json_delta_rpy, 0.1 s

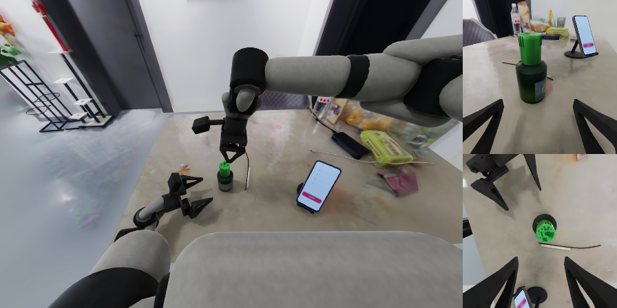R 401 64 202, -1 16 -99, 100 -1 -1, 60. L 356 153 66, 47 -88 -13, -88 -47 1, 89. Base. Camera 64 58 543, 70 0 -72, -1 -100 -1

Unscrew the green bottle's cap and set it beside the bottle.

{"right": {"position": {"x": 1.3, "y": 4.2, "z": 1.1}, "rotation": {"roll": -0.3, "pitch": -0.4, "yaw": 0.3}, "grip": 0.67}, "left": {"position": {"x": 1.6, "y": -2.7, "z": -1.0}, "rotation": {"roll": -0.4, "pitch": -0.1, "yaw": 0.0}, "grip": 1.00}}
